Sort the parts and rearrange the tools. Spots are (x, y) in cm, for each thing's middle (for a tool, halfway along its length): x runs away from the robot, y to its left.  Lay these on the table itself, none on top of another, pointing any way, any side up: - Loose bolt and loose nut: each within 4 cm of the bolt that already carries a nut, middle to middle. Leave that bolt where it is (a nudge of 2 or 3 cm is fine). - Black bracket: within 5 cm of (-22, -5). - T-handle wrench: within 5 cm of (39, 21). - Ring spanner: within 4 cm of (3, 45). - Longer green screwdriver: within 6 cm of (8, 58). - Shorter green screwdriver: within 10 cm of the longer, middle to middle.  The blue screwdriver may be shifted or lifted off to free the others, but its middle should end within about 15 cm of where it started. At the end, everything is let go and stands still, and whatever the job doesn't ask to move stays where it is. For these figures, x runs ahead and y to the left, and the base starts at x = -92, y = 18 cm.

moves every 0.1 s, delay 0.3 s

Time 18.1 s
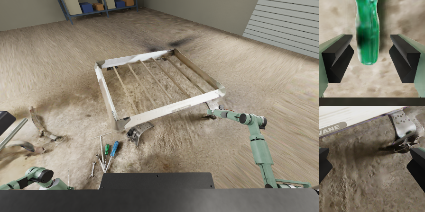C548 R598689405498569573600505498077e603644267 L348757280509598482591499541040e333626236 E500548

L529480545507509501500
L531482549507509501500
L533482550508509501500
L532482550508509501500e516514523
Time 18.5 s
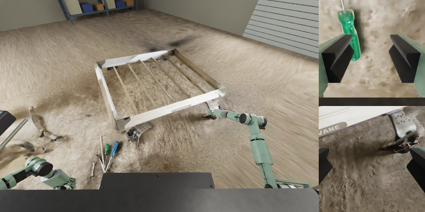C548 R598689405498569573600505498077e603644267 L354744293506599488594498533040e330624238 E500548

L532483550507509501500e518514525
L533482550507508501500
L533482550508509501505
L533482550508509501505
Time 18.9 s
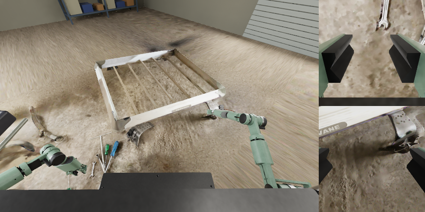C548 R598689405498569573600505498077e603644267 L367737313503600498598497520040e335629248 E500548

L533482550508509501500
L533481551508509501500
L533482550507509501500
L533482550507509501500
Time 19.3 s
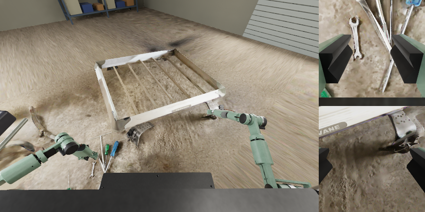C548 R598689405498569573600505498077e603644267 L381729334502600509600497507043e342632260 E500548

L529483545507508501500
L525485539506507501500
L518490527504505500500e515502515
L512493518503503500500e511502509
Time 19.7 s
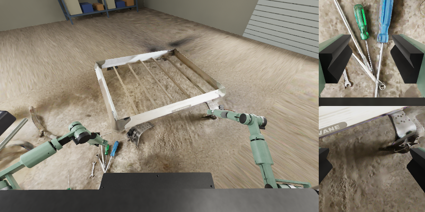C548 R598689405498569573600505498077e603644267 L394722355503598519600499494043e350634274 E500548

L506497508
L502499502
hold
hold
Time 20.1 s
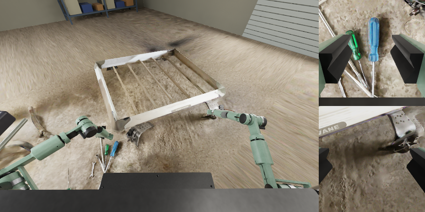C548 R598689405498569573600505498077e603644267 L401718364504597524599500487043e355634280 E500548

R500507500e500507500 L500507500e500507500
R500514500e500514500 L500514500e500514500
R500517500e500518500 L500518500e500518500
R500518500e500518500 L500518500e500518500
R500518500e500518500 L500518500e500518500
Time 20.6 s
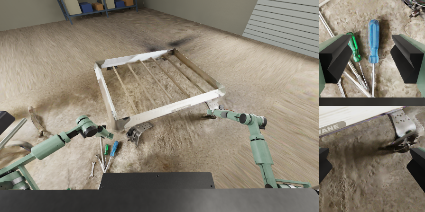C548 R598690405498569573600505498077e603645267 L401719365503597525599500487043e355635281 E500548

R500518500e500518500 L500518500e500518500
R500518500e500518500 L500518500e500518500
R500518500e500518500 L499518500e500518500
R500518500e500518500 L500518500e500518500
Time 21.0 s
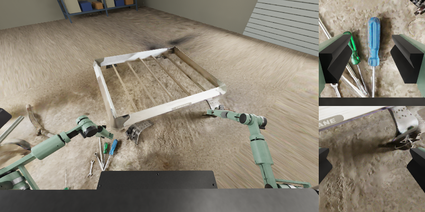C548 R599692407498569573600505499077e605647269 L403721365503597525599500488043e357637280 E500548

R500518500e500518500 L500518500e500518500
R500518500e500518500 L500518500e500518500
R500517500e500518500 L500518500e500518500
R500512500e500512500 L500512500e500512500
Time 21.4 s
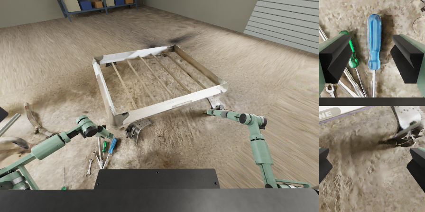C548 R603690413497569573600505500077e611644275 L407719368503597525599500489043e363634283 E500548

R500506500e500506500 L500506500e500506500
R500503500e500503500 L500503500e500503500
R500503500e500504500 L500503500e499504500
R501503500e501505500 L500503500e499505501
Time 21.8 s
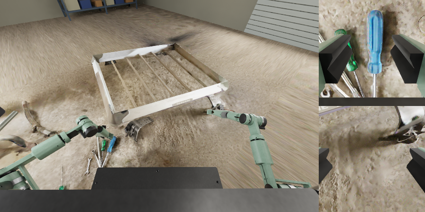C548 R600689404497569573600505500077e607643266 L404717361503597525599500488043e359633276 E500548

R500503500e501506500 L500503500e499506501
R500503500e500505500 L500503500e500504500
R500503500e500503500 L500503500e500503500
R500503500e500504500 L500503500e499504501
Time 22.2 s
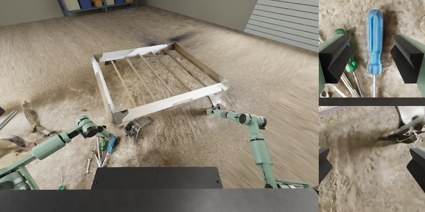C548 R600689404497569573600505499077e607643266 L404718361503597525599500488043e359633276 E500548

R500503500e500505500 L500503500e499505501
R500503500e500506501 L500503500e499506501
R500503500e500505500 L500503500e500505501
R500503500e500504500 L500502500e500503501
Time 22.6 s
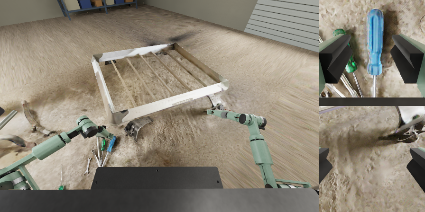C548 R600690404497569573600505500077e607643266 L404718361503597525599500488043e359633276 E500548

R500503500e500505500 L500503500e499504501
R500503500e500505500 L500503500e499505501
R501503500e500504500 L500503501e500504500
R500503500e500503500 L500503500e500503500
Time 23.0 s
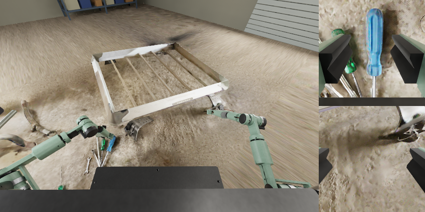C548 R606687411498569573600504499077e612641272 L410715369503597525599500488043e364631284 E500548

R500503500e500504500 L500503500e500504500
Re500504500 L500502500e499504501
Re500504501 Le499503501
Re501504501 Le499503501
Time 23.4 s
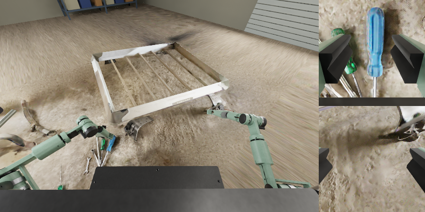C548 R606687411498569573600505499077e612641272 L409715368503597525599500488043e364631284 E500548

Re501504501 Le499503501
Re500504501 Le499503501
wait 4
L502512499
L503524499
L504535498
L505541498
L504533499
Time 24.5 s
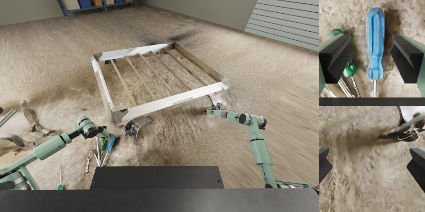C548 R606687411498569573600504499077e612641272 L410719369503597525599500488043e365631284 E500548

L502523501
L500514501
L501510500
L501505500500500499482
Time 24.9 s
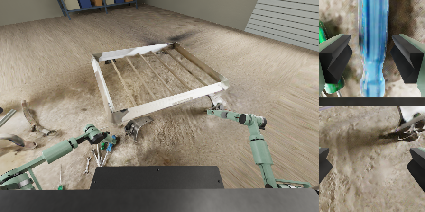C548 R606687411498569573600504499077e612641272 L411733368503597524599500488043e370633283 E500548

L501501500500500499482
L499501500500500500487
L500501500500500500495
L500500500500500500495
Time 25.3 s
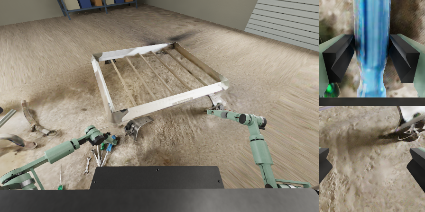C548 R606687411498569573600504499077e612641272 L411737368503597524599500488035e371633283 E500548

L500500500500500500495
L500501500500500500488
hold
hold
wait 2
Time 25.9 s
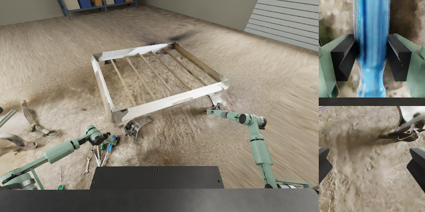C548 R606687411498569573600504499077e612641272 L411737368503597524599500488031e371633283 E500548

L500497500
L500493500
L500479500
L500467500
L499470501
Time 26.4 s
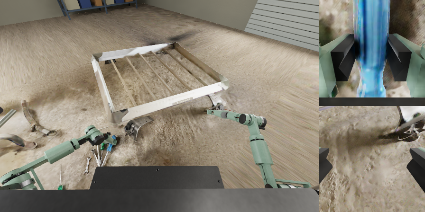C548 R606687411498569573600504499077e612641272 L412736368504597524599499488031e371633283 E500548

L499477500
L499488500
L500497500
Le504503497
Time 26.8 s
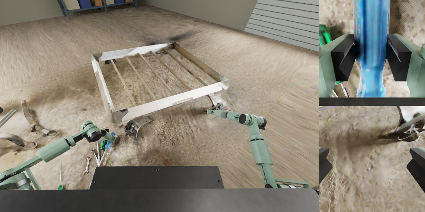C548 R606687411498569573600504499077e612641272 L412724368504597525599500487031e368632283 E500548

hold
hold
hold
hold
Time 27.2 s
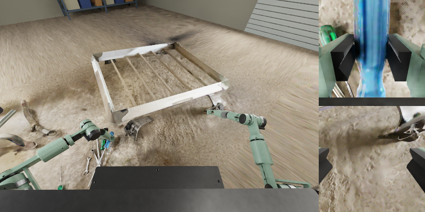C548 R606687411498569573600504499077e612641272 L411722368503597524599500488031e367632283 E500548

L498500505500494500490
L498500510500488500490
L498502515500481500490
L498503518500476501490
L499508517500481501490
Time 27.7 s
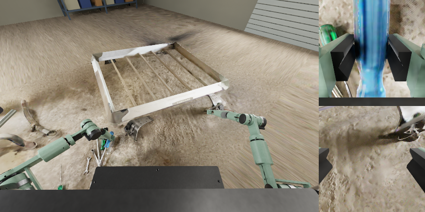C548 R606687411498569573600504499077e612641272 L410723369502597524600500494031e369633283 E500548

L501512515501488500490
L500522509500494500490
L501529504
L501524501
